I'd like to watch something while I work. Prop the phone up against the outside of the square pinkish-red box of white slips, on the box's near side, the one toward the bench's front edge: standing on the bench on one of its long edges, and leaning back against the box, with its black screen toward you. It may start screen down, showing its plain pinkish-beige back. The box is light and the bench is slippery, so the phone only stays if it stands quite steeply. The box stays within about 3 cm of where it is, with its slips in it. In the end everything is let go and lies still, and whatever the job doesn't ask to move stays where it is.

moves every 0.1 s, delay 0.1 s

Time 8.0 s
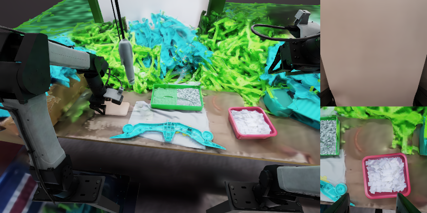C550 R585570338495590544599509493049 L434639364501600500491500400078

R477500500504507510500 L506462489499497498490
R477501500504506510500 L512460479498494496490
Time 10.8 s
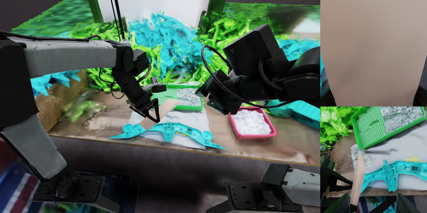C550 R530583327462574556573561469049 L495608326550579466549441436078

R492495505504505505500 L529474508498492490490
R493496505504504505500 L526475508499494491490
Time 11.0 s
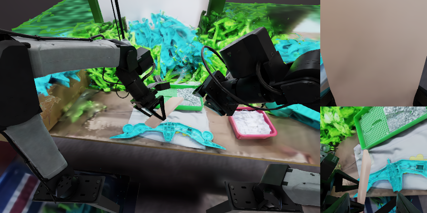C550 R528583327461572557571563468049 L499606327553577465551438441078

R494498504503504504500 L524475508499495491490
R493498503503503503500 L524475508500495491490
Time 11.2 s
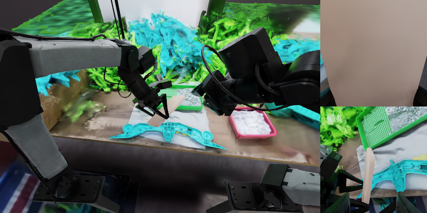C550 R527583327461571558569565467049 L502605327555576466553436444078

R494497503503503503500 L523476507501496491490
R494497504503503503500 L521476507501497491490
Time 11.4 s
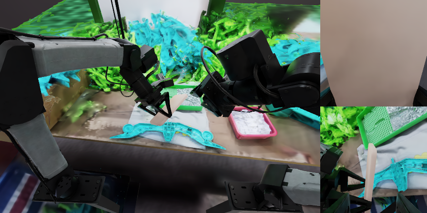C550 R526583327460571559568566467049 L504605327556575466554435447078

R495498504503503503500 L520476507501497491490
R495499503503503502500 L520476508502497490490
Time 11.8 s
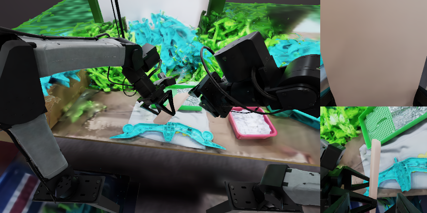C550 R525583327460570560567567467049 L506604328559574466555433450078

R498498504502502501500 L516478506503500491490
R499498504502502501500 L513479506504500492490
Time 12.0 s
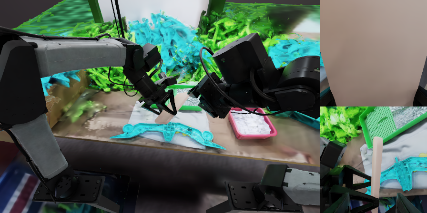C550 R525583327460569560566567467049 L507603328559573466555433451078

R499498504 L512479506504500492490
R499497504503501501500 L511479506504500492490
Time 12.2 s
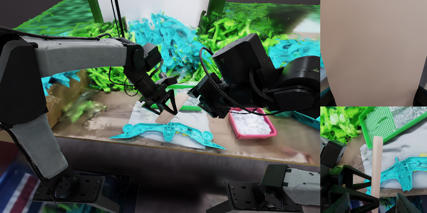C550 R524583327460569560566567466049 L508603328559573466556433451078

R499497503 L511479506504501492490
R500499502 L510482505504501492490
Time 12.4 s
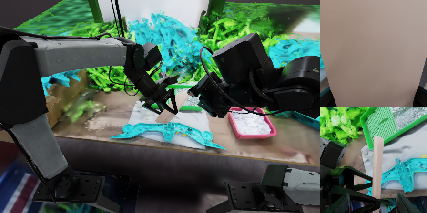C550 R524583328460568561565568467049 L509602329561572467554432451078

L507487502503501494490
L503493500502501497490
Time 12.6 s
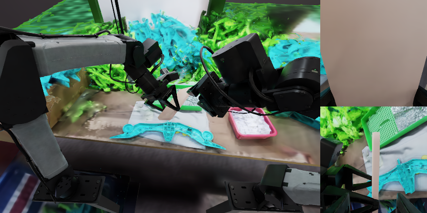C550 R524583328460568562565568467049 L510600330563571468552431449078

L500495499
L499495499
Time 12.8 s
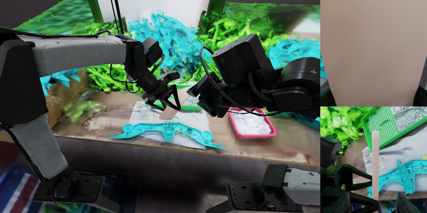C550 R524583328460568562565568467049 L511599330563570468551431449078

L499496500
L499496500
L499496500
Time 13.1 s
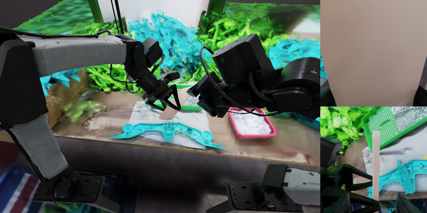C550 R524583328460568562565569467049 L511599330563570468551431449078

L499496500
L499497500
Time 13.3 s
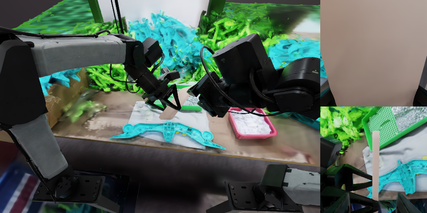C550 R524583328460567562565569468049 L511599330564570468551431449078

hold
hold
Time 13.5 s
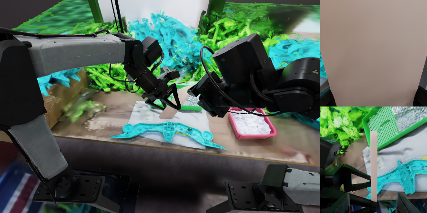C550 R524583328460567562565569468049 L511598330564570468550431449078

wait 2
R495506504
R492512508
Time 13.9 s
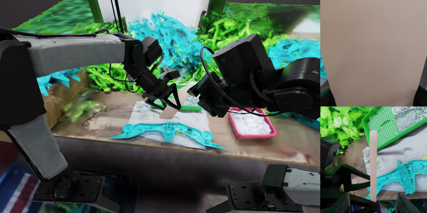C550 R524583328460567562565569468049 L511598330564570468550431448078

R490514510
R489514511
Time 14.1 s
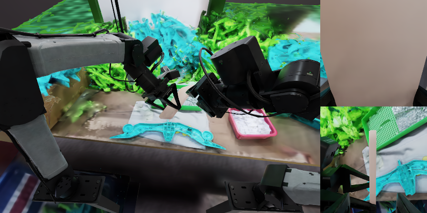C550 R523586329460568562566568468049 L511598330564570468550431448078

R490510511
R490507510
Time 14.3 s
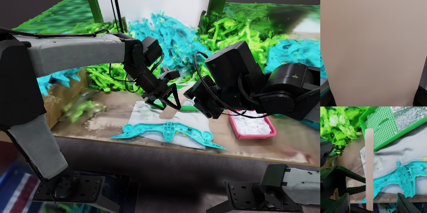C550 R522587330460568562566568468049 L511598330564570468550431448078

R491506509
R493504506
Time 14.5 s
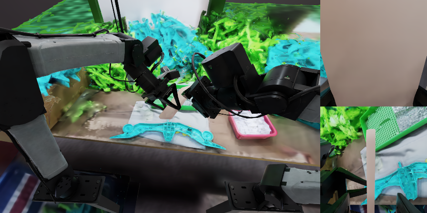C550 R521588332460568562566568468049 L511598330564570468550431448078

R494505506
R495507506
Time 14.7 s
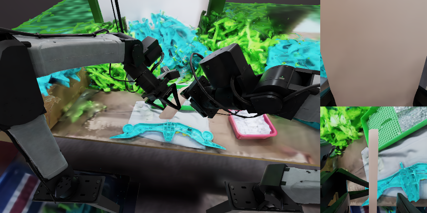C550 R520588332460567562566569468049 L511598330564570468550431448078

R494509506
R494509505
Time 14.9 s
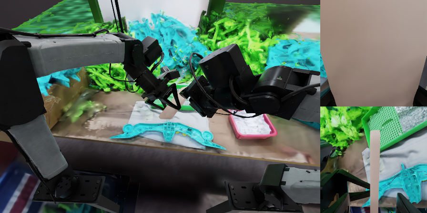C550 R520589333460567563566569468049 L511598330564570468550431448078

R495505504
R496503503
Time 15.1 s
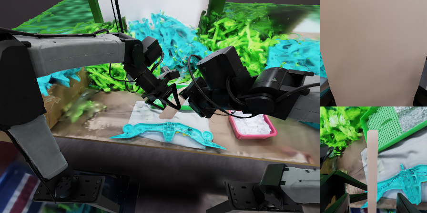C550 R519590333460567562566568468049 L511598330564570468550431448078

R497502502
R497503502
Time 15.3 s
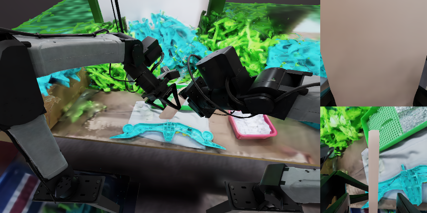C550 R519590334460567563566569468049 L511598330564570468550431448078

R498503501
R498503501
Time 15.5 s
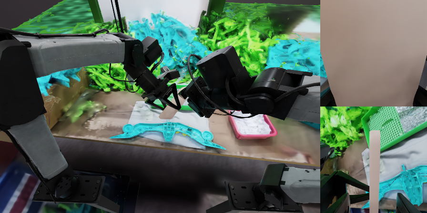C550 R519590334460567563565569469049 L511598330564570468550431448078

R498503501
R498502500
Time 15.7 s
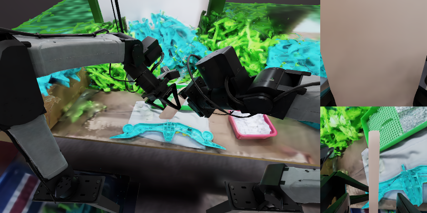C550 R519591334460567562566568468049 L511598330564570468550431448078

hold
hold
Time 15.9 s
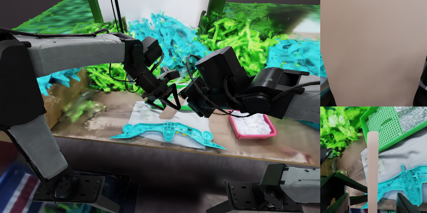C550 R519591334460568562566568468049 L510598329564570468550431448078

hold
R498500500500500500460
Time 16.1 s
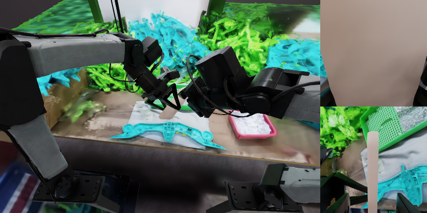C550 R519591334460568562566568468049 L510598329564570468550431448078

R498501501500500500460
R499500501500501500472
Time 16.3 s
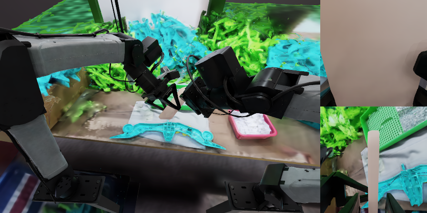C550 R518592334460568562566568468009 L510598330564570468550431448078

R500499501500501500491
R500499501500501500492
